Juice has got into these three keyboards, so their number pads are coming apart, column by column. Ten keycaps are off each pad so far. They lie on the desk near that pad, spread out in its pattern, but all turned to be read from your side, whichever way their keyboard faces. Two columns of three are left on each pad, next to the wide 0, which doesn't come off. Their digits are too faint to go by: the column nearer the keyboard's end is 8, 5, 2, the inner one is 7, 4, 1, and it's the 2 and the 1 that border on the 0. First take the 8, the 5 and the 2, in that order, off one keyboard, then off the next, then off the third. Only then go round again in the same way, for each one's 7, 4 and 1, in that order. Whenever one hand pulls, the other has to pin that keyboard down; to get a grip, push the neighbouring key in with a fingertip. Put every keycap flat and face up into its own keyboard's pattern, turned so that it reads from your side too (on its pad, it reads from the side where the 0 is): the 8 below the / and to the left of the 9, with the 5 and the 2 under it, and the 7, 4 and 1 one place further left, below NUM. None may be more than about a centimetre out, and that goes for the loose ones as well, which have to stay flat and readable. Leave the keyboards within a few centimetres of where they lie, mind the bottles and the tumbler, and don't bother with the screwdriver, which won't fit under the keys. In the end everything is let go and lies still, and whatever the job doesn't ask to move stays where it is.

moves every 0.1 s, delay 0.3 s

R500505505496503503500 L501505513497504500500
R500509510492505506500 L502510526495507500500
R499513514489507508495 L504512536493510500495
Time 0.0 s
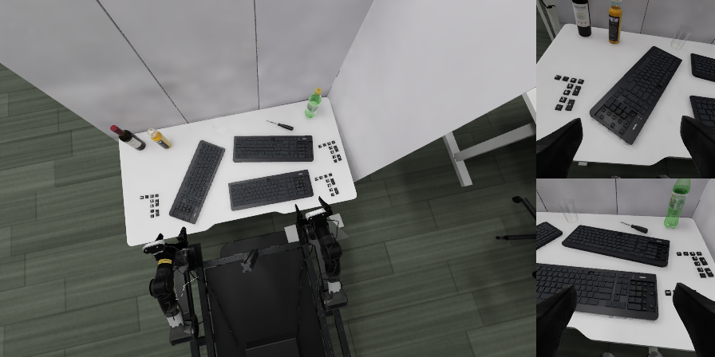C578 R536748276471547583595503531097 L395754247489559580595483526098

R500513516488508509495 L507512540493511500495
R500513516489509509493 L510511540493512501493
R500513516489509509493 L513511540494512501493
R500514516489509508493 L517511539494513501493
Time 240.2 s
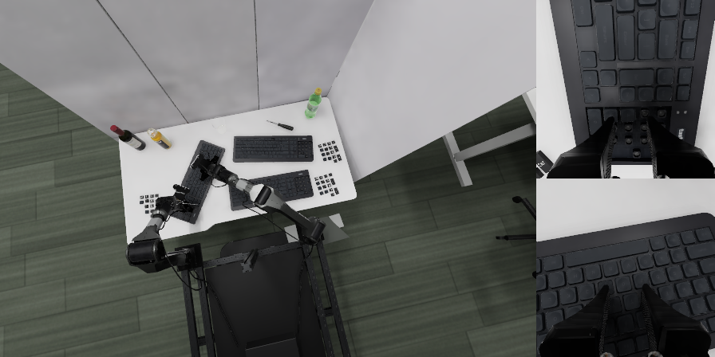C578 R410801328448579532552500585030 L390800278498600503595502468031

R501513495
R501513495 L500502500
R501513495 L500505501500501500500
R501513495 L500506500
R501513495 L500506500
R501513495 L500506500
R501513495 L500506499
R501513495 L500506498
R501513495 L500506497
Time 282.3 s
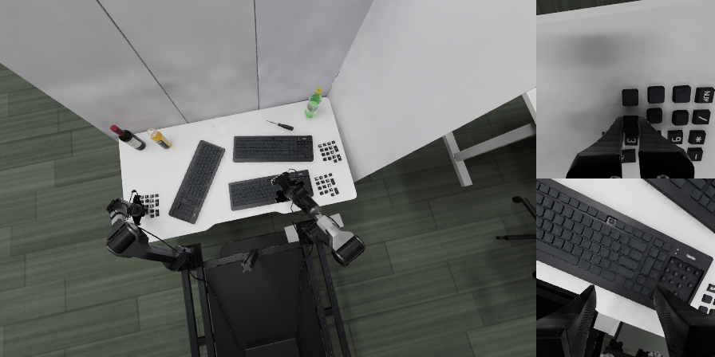C578 R514773292483596523583501556058 L342803269498600500487500599014

L501504499
L501503500
L501503500
L501502500500502499514
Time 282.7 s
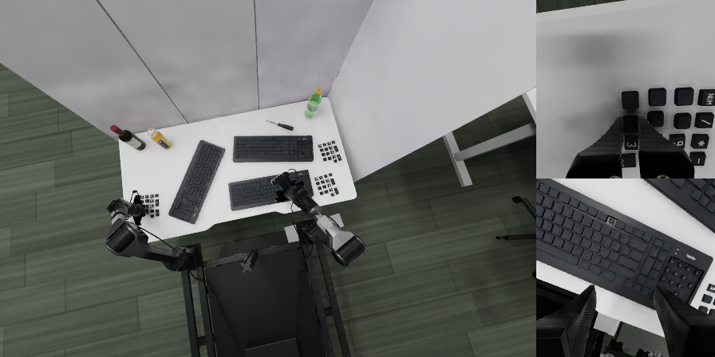C578 R514773292483596523583501556058 L342805269498600500487500599014

hold
L501493499501501501496
L500486499503501503493
L510479497503507503500
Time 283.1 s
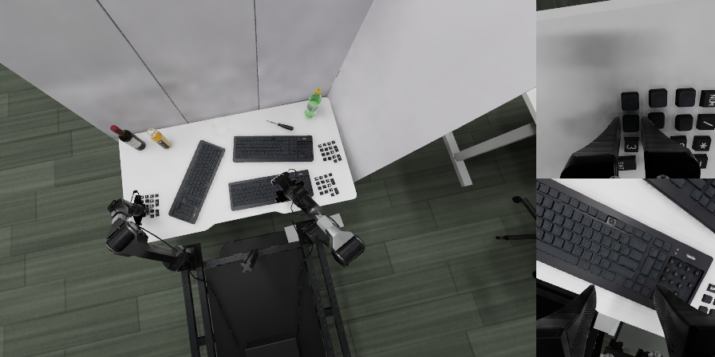C578 R514773292483596523583501556058 L342806269498600500488500599027

L520474496502513503500
L528472495502519502500
L532472494501521502500
L534474492501522502540
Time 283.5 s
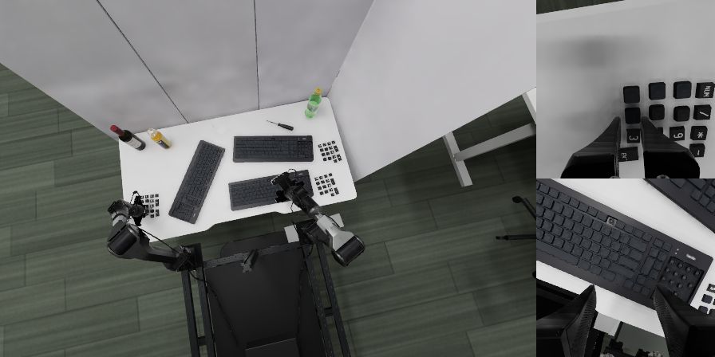C578 R514773292483596523583501556058 L343802269496600502491498600019

L536477491500522501540
L537480490500524501524
L538481490500524501505
L538483490500525502500
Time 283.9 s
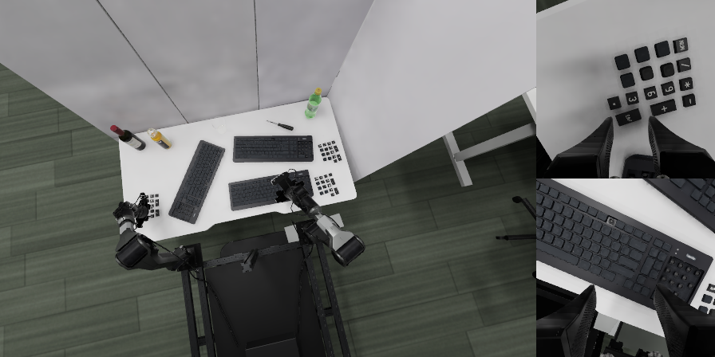C578 R514773292483596523583501556058 L352793268493600507513494599044

L537485490500525502500
L536487490500525502500
L534488490500525502500
L533489490501525503500
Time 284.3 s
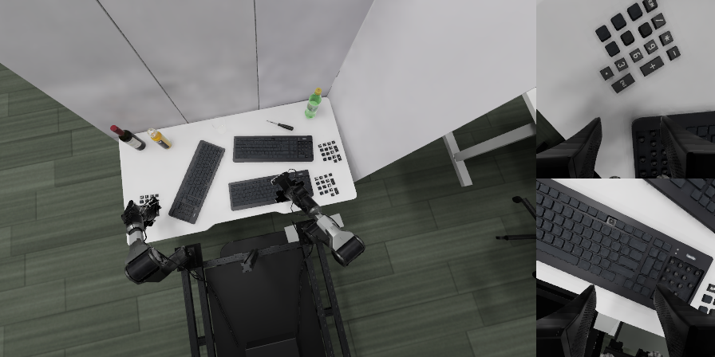C578 R514773292483596523583501556058 L364787266492599510539494592058

L532490490501525503500
L531491490501525503500
L530491491502525503500
L528492491502525503500
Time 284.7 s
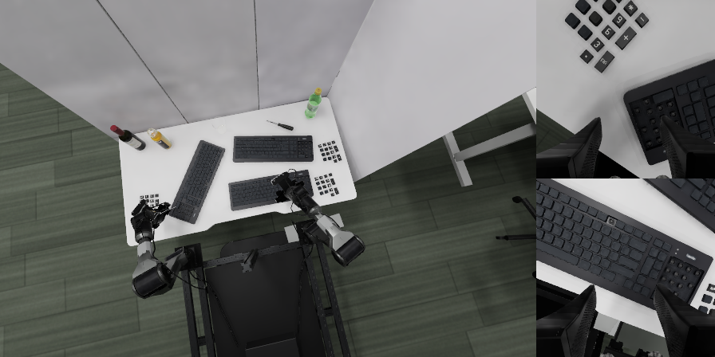C578 R514773292483596523583501556058 L374783264492599514563494578058

L527492491502525503500
L526493491502525503500
L526493491502525503500
L525493491502525503500
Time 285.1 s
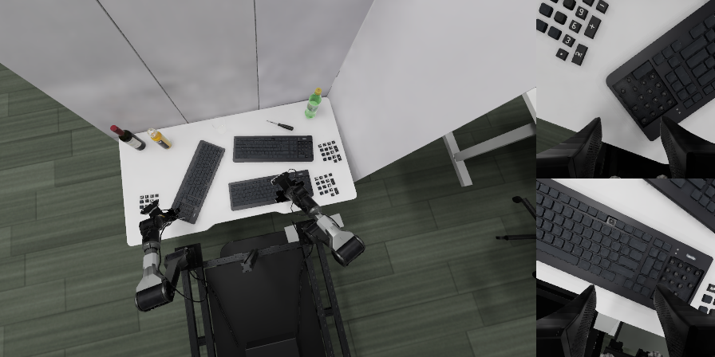C578 R514773292483596523583501556058 L384780262494598519582494557058

L525493491503524503500
L524494491503524503500
L523494491502524503500
L515496493501517502500
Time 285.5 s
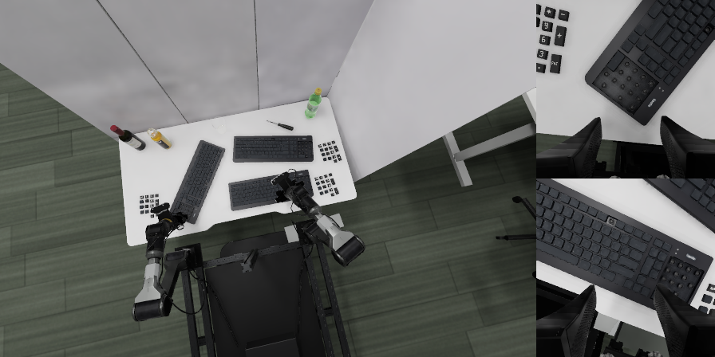C578 R514773292483596523583501556058 L392778261497597525594495532058

L513496494501515502500
L513497494501515502500
L513497494500515502500
L508498494500511501500
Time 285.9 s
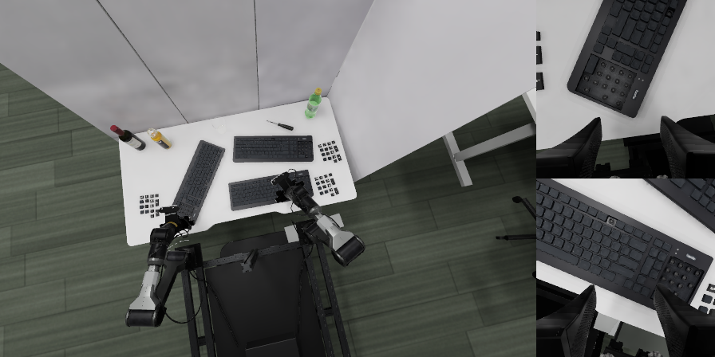C578 R514773292483596523583501556058 L399776260501596529600497508058

L506498495500509501500
L507497495500509501500
L509497495500510501500
L509497495500510501500
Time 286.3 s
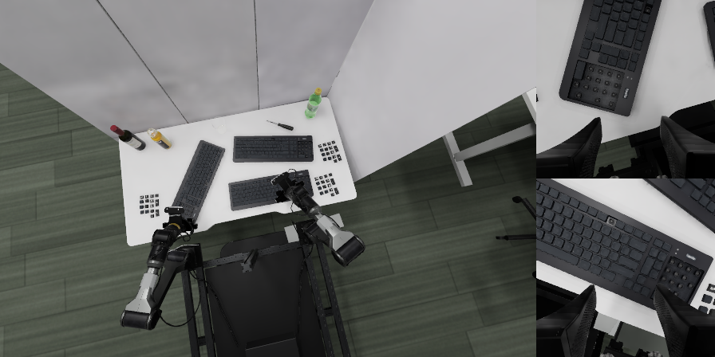C578 R514773292483596523583501556058 L402775259503595530600498496058

L508497495500510501500
L505497496500508501500
L503497497500505501500
L501498498500503501500
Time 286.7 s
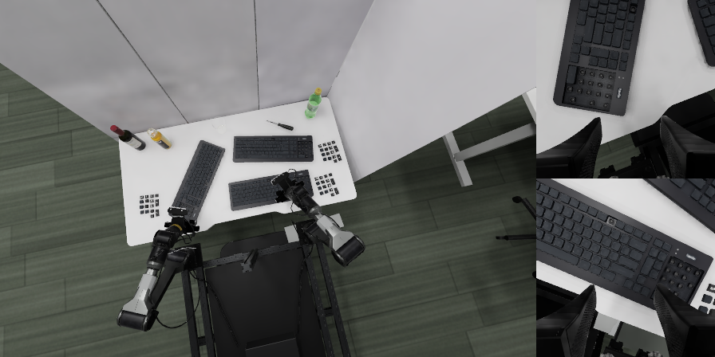C578 R514773292483596523583501556058 L405775259506595530599498486058

L500498498
L500498499
L500497499
L500498499
